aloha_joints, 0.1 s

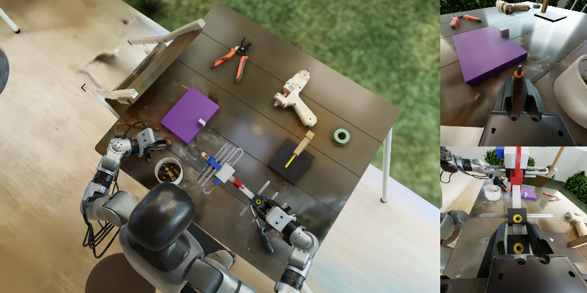R joints -26 -75 19 2 54 -17 72, 247 -135 130, 12 93 -34, 99 -6 16, 30. L joints 9 38 27 -11 -22 17 -56, 243 234 13, 72 -55 -42, -60 -80 1, 12. Camera 51 -151 1237, 23 19 -96, 61 -79 -1
[0.151, 0.656, 0.469, -0.183, -0.386, 0.290, -0.986, 0.15, -0.452, -1.311, 0.325, 0.029, 0.942, -0.291, 1.253, 0.37]

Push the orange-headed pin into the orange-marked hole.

[0.188, 0.716, 0.568, -0.395, -0.464, 0.460, -0.930, 0.00, -0.452, -1.311, 0.325, 0.029, 0.942, -0.291, 1.253, 0.00]
